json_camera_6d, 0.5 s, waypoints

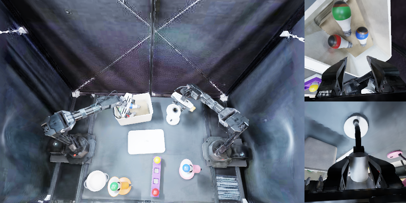R 164 60 1175, -28 67 69, 75 60 -28, 36. L -133 47 1163, 27 24 93, 32 -93 15, 51. Camera 1230, 3 -44 -90
{"right": {"position": [0.164, 0.060, 1.175], "rotation": [0.601, -0.439, 0.667, 0.748, 0.603, -0.277], "gripper": 0.036}, "left": {"position": [-0.133, 0.047, 1.163], "rotation": [-0.906, -0.261, 0.332, 0.323, -0.935, 0.147], "gripper": 0.051}}

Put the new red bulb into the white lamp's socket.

{"right": {"position": [0.164, 0.059, 1.175], "rotation": [0.600, -0.446, 0.664, 0.751, 0.600, -0.276], "gripper": 0.000}, "left": {"position": [-0.116, 0.070, 1.103], "rotation": [-0.848, -0.399, 0.350, 0.462, -0.879, 0.117], "gripper": 0.052}}
